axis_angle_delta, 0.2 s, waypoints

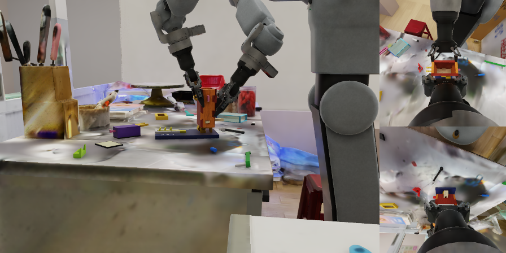R 377 -39 72, 57 17 -80, -28 96 1, 87. L 414 -28 104, -34 -9 -94, -28 96 1, 87. Camera 256 1110 236, 17 -97 -18, -99 -17 0

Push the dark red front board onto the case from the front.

right position: 0.4 0.1 0.0; rotation: -0.66 0.43 -0.61 0.7; gripper: 4.6
left position: 0.0 0.0 0.0; gripper: 8.3
